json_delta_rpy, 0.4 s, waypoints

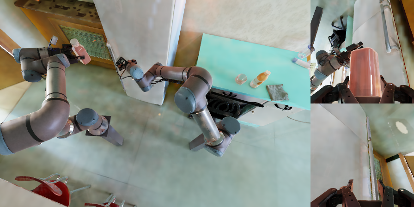R 460 283 185, 68 45 -58, -55 84 1, 58. L 357 498 390, 43 -83 -35, 89 46 0, 66. Camera -278 13 1130, 40 1 -92, 6 -100 1

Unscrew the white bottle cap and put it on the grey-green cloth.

{"right": {"position": {"x": -60.7, "y": -151.1, "z": 80.1}, "rotation": {"roll": -6.1, "pitch": 10.0, "yaw": -10.8}}, "left": {"position": {"x": 13.0, "y": -136.3, "z": -22.8}, "rotation": {"roll": -0.3, "pitch": -0.3, "yaw": -2.7}, "grip": 0.31}}
